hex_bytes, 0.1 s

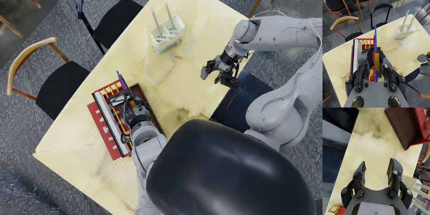R 202 1038 296, -48 73 -49, -88 -41 24, 65. L -104 841 171, -34 58 74, 89 -5 44, 14. Camera 1179, 0 99 16, 100 0 0

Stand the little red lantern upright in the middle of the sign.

7B279B79C8607A379C763800800800800800800F50
